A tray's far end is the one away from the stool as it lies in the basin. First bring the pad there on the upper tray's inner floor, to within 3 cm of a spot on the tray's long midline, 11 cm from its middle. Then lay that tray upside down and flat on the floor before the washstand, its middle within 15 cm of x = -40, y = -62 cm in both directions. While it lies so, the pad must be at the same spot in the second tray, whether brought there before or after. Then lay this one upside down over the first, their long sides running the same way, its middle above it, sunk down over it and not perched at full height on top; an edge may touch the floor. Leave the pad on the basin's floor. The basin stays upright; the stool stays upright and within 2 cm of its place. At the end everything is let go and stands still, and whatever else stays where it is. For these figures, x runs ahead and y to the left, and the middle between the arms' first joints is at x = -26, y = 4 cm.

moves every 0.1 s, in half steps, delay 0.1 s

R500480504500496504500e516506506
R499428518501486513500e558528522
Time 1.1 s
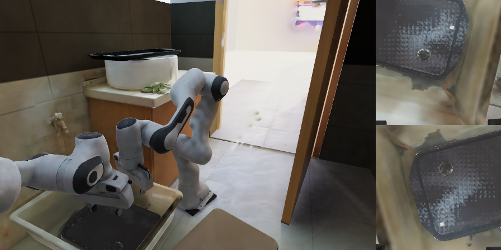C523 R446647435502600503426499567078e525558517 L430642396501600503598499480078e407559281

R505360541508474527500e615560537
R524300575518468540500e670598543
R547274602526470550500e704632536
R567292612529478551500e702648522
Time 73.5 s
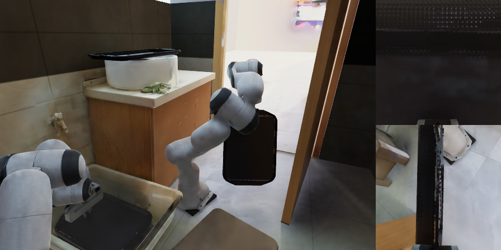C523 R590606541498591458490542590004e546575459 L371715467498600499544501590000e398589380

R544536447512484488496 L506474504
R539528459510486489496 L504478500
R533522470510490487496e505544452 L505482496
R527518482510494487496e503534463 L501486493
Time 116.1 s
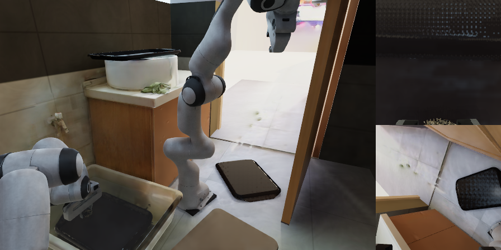C523 R576508475508573567493568427066e515555475 L370710467499600500543500590029e398586378

R438478444503536503500 L556454464
R437484447501536502500 L571468453
R433486449501536502500 L575476447
R437490451501536502500 L575478447
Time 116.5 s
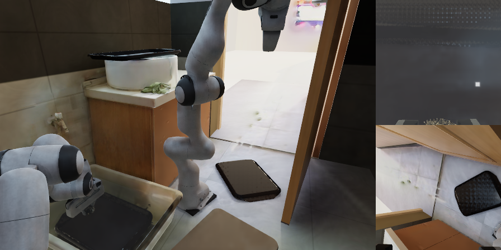C523 R568506462521572566480570431066e511554474 L377707465500600499543501590029e400583376

R436498454502536504500 L573478448
R435504457500534504500 L571478449
R436508459499532503500 L568478450
R434512464497532503500 L569478449
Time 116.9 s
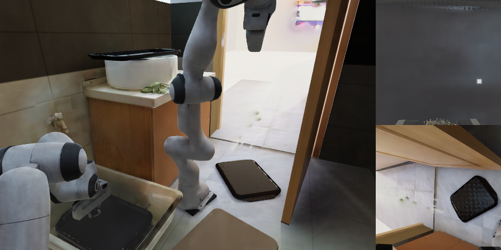C523 R559507451532572562467570436066e506554474 L386707460500600498543502590029e404580374

R430518465497534503500 L569478449
R431522472495534504500 L568480450
R428530475492534506500 L569480449
R425538479491536509500 L569480448
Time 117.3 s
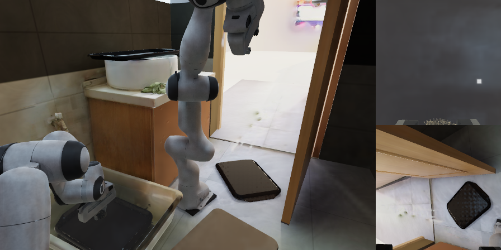C523 R549509441542572555456569443066e503553478 L394707457500600498543502590029e407577372

R427540484490536511500 L567478448
R426546491490536511500 L567478448
R424550497489536514500 L567478448
R428550501488534512500 L565478449
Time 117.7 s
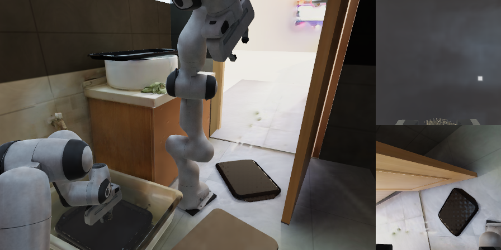C523 R537516434547577544443564448066e503552485 L403706453500600498543502590029e411575370

R431554507489534514500 L565478449
R433558508486536513500 L566478447
R437558511486534513500 L562478448
R437562517487534515500 L564478447
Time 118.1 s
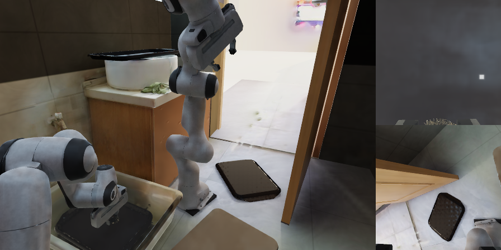C523 R526524431547582532431557456066e506552493 L412706449499600498543502590029e414573368

R435566522488534516500 L564478447
R438564523488532516500 L560480449
R438568528486532517500 L562480448
R437570530486532517500 L562480448
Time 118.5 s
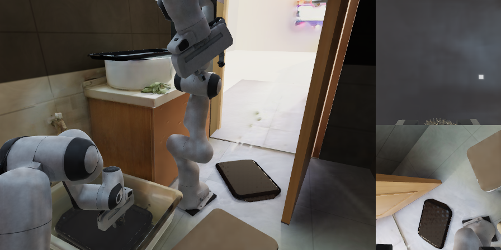C523 R515534429542588521418547467066e512553503 L421706444499600498543502590029e417571366

R438570534487532519500 L560480449
R438572538487532519500 L560480449
R439576540487530521500 L562478448
R442574541487530521500 L559478450
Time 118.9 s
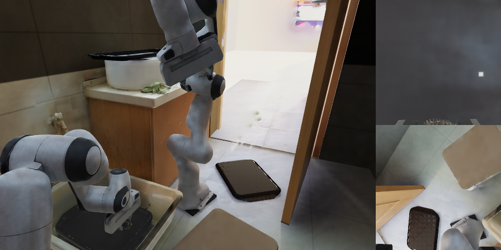C523 R507543430536592513410538477066e517555510 L429706441499600498543503590029e420570364

R440576542488528523500 L560478447
R439578545489530525500 L560480447
R441576544491528524500 L556480449
R440576547491528524500 L558480448
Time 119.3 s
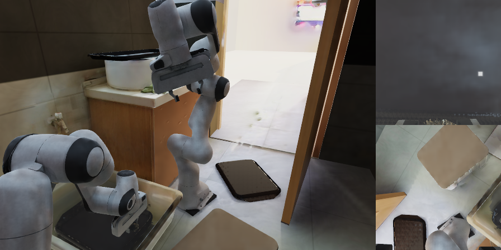C523 R497553432526596507404526490066e524558517 L438705437499600498543503590029e423569362

R441578548491528524500 L558480448
R441576548491526524500 L556480449
R441576550492526526500 L556482449
R441578550494526525500 L556486449
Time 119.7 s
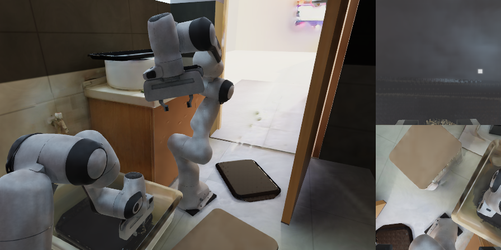C523 R487566435513599503401513504066e532563523 L447705432499600498543503590029e426568361

R443574549494526525500 L552488450
R445576549496528526500 L540506456
R445576549497528528500 L529520461
R449574547497530528500 L518534466
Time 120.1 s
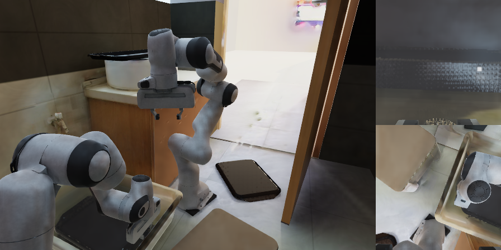C523 R479576438503600503401502514066e537567526 L453706429499600498543502590029e429568360

R448576545499530527500 L510538474
R449576547500530529500 L504542481
R450574544499530527500 L504540485
R450574544501530528500 L503528488
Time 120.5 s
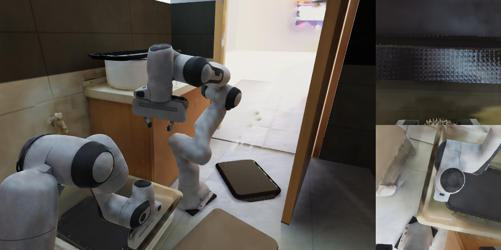C523 R470587442491599506404489527066e543572528 L454711427499600498543502590029e430570362

R450572546501530528500 L504516489
R453566543502528525500 L504506494
R468548536500522520500 L504502494
R473540534499518518500 L505502496504500498540
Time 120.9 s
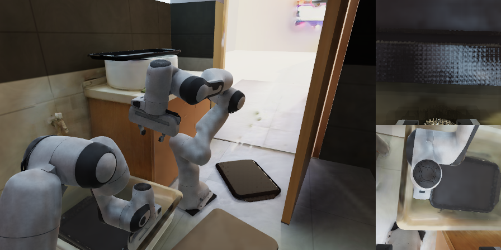C523 R462598446481597512410478537066e547575528 L454713427499600498543502590029e430571363

R478530529498516516500 L504502494504500498540
R479526527498516516500 L504502494504500498535
R481524526498514514500 L502502490502500499514
R485520524498514514500 L500502491
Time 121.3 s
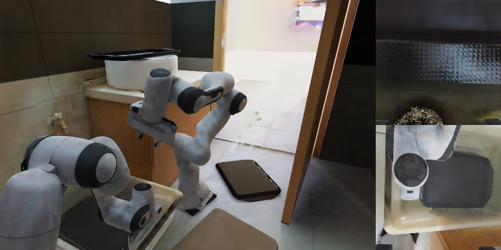C523 R459603448476596516414472542066e549576527 L455713427500600500543500590072e431571363

R486514522497512512500 L499502492
R489512520496510511500 L498500496
R489510520496510511500
R489510520496510511500
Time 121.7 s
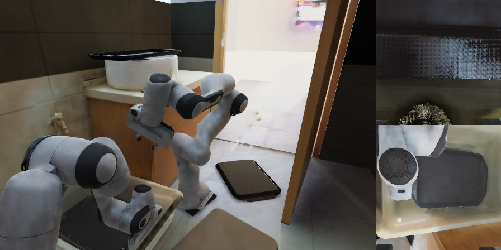C523 R456606449474595518416469544066e550577526 L455713426500600500543500590073e431571363

R491508519496510511500
R495504518495508509500
R498498516494506507500
R500494515494506507500
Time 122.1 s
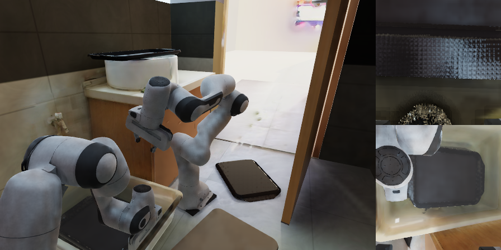C523 R455607450473594519417467545066e551577526 L455713426500600500543500590073e431571363

R501494513494506507500
R501494513494506507500
R501494513495504504500
R500496511
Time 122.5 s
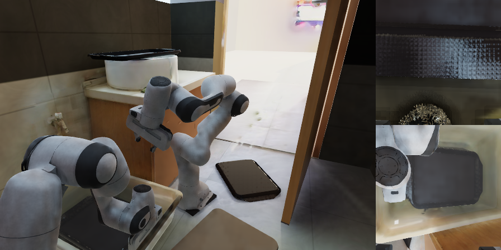C523 R455607451471594519419466547066e552578526 L455713426500600500543500590073e431571363

R501498506
hold
hold
hold
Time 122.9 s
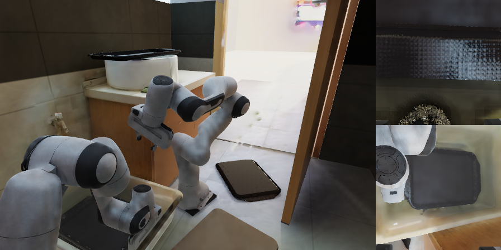C523 R456606452470594518420465549066e553580527 L455713426500600500543500590073e431571363

R498502496
R498502496
R498500496
R498500496
R498500496
R498500496
R498500496
R498500496 L494466501
R498500496 L487434499
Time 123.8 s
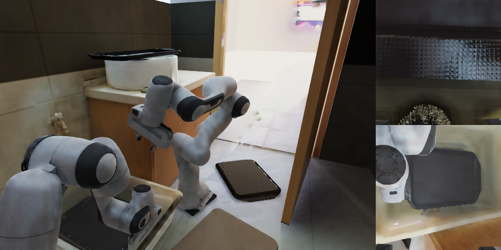C523 R455607452470594517420466549066e553580527 L455713426500600500543500590073e430570362

R500500496 L464424498500484500500
R500498496 L441424491497468499500
L422438482496456500496
R499496498 L417456476495454498500
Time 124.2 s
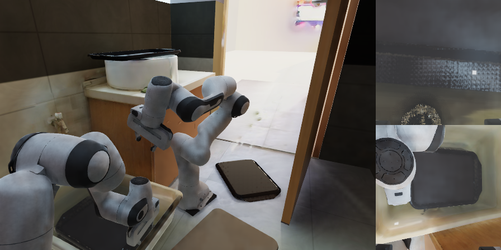C523 R455607452471594518419466548066e552579527 L449703429499600502533498594072e428566357

R500496500 L427470473495460498500
R500496500 L440478474495460498500
R500496500 L455482476495462498500
R502496499 L465484476495464498500
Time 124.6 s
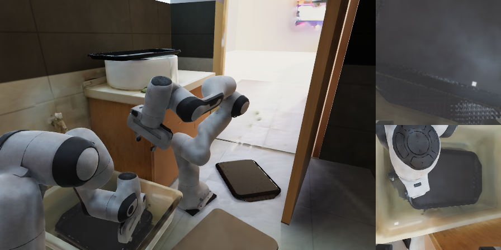C523 R455607452471594518419466548066e552579527 L439699428499600502514499599067e424562352

L478486479497474497500
L484490479496466495500
L488492479496458495500
L489492481496450495500
